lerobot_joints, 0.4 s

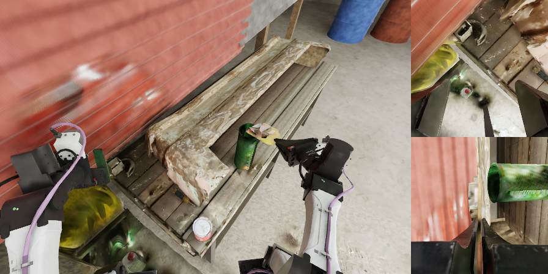R joints -35 62 50 -6 -43 71, 336 -317 295, 96 15 -23, -21 -14 -97, 4. L joints 15 58 74 -51 13 9, 275 291 309, 84 0 -55, 0 -100 -1, 87. Camera -72 -33 823, 65 -5 -76, -9 -100 -2
{"right_j1.pos": -35.4, "right_j2.pos": 62.1, "right_j3.pos": 49.6, "right_j4.pos": -5.6, "right_j5.pos": -42.6, "right_j6.pos": 71.0, "right_grip.pos": 5, "left_j1.pos": 15.3, "left_j2.pos": 57.8, "left_j3.pos": 74.3, "left_j4.pos": -50.7, "left_j5.pos": 12.6, "left_j6.pos": 8.9, "left_grip.pos": 100}

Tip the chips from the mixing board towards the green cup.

{"right_j1.pos": -30.4, "right_j2.pos": 68.5, "right_j3.pos": 68.0, "right_j4.pos": -32.2, "right_j5.pos": -32.2, "right_j6.pos": 60.9, "right_grip.pos": 0, "left_j1.pos": 15.3, "left_j2.pos": 57.8, "left_j3.pos": 74.3, "left_j4.pos": -50.7, "left_j5.pos": 12.6, "left_j6.pos": 8.9, "left_grip.pos": 100}
